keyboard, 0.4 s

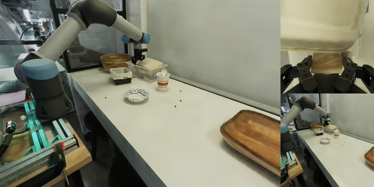R -22 323 1246, 1 100 -1, -82 1 -58, 64. Camera 395, -1 44 90, 100 2 0

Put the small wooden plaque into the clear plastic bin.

> f2 z15
